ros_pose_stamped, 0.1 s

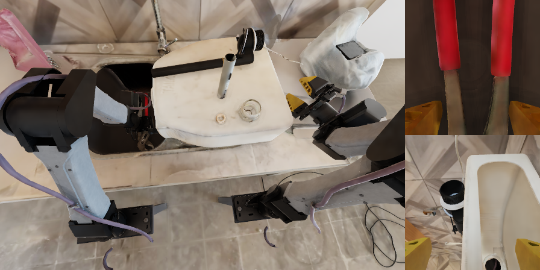R 339 -362 137, 88 48 -4, -4 0 -100, 70. L 379 206 -139, 32 3 -95, 9 -100 0, 57. Camera 53 -1 555, 34 -9 -93, -11 -99 6
right_pose: {position: {x: 0.3392, y: -0.3623, z: 0.1370}, orientation: {x: -0.615, y: 0.374, z: -0.347, w: 0.601}}
right_gripper: {position: 0.0701}
left_pose: {position: {x: 0.3787, y: 0.2059, z: -0.1388}, orientation: {x: -0.986, y: -0.043, z: -0.160, w: 0.006}}
left_gripper: {position: 0.0566}

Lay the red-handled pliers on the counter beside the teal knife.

right_pose: {position: {x: 0.3392, y: -0.3623, z: 0.1372}, orientation: {x: -0.615, y: 0.375, z: -0.348, w: 0.600}}
right_gripper: {position: 0.0704}
left_pose: {position: {x: 0.3714, y: 0.2068, z: -0.1509}, orientation: {x: -0.989, y: -0.043, z: -0.141, w: 0.009}}
left_gripper: {position: 0.0739}
